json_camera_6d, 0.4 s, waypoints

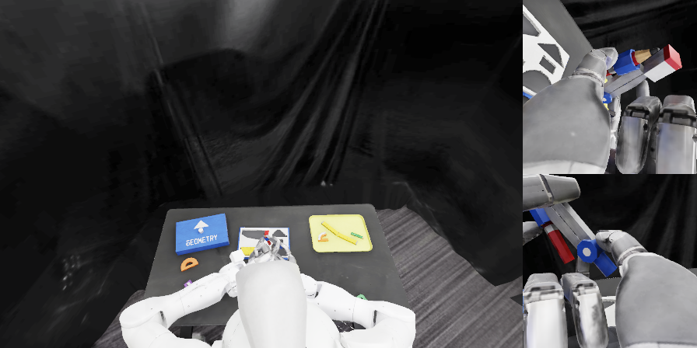R 73 308 1110, -22 -97 11, 84 -25 -48, 21, tips -43 -82 197, -42 -110 197, -22 -77 99, -3 -78 93, 16 -85 82. L 27 275 1074, 16 -74 65, 89 -18 -42, 40, tips -52 68 199, -52 118 198, -28 75 100, -8 77 94, 9 86 86. Camera 1231, -3 -66 -75
{"right": {"position": [0.073, 0.308, 1.110], "rotation": [-0.494, 0.012, -0.869, 0.841, -0.247, -0.482], "gripper": 0.021, "thumb": [-0.043, -0.082, 0.197], "index": [-0.042, -0.110, 0.197], "middle": [-0.022, -0.077, 0.099], "ring": [-0.003, -0.078, 0.093], "little": [0.016, -0.085, 0.082]}, "left": {"position": [0.027, 0.275, 1.074], "rotation": [-0.430, -0.646, -0.631, 0.888, -0.179, -0.423], "gripper": 0.040, "thumb": [-0.052, 0.068, 0.199], "index": [-0.052, 0.118, 0.198], "middle": [-0.028, 0.075, 0.100], "ring": [-0.008, 0.077, 0.094], "little": [0.009, 0.086, 0.086]}}

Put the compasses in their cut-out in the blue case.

{"right": {"position": [0.073, 0.308, 1.110], "rotation": [-0.495, 0.013, -0.869, 0.841, -0.247, -0.482], "gripper": 0.000, "thumb": [-0.043, -0.082, 0.197], "index": [-0.042, -0.110, 0.197], "middle": [-0.022, -0.077, 0.099], "ring": [-0.003, -0.078, 0.093], "little": [0.016, -0.085, 0.082]}, "left": {"position": [0.027, 0.276, 1.074], "rotation": [-0.430, -0.646, -0.631, 0.888, -0.179, -0.423], "gripper": 0.000, "thumb": [-0.052, 0.068, 0.199], "index": [-0.052, 0.118, 0.198], "middle": [-0.028, 0.075, 0.100], "ring": [-0.008, 0.077, 0.094], "little": [0.009, 0.086, 0.086]}}
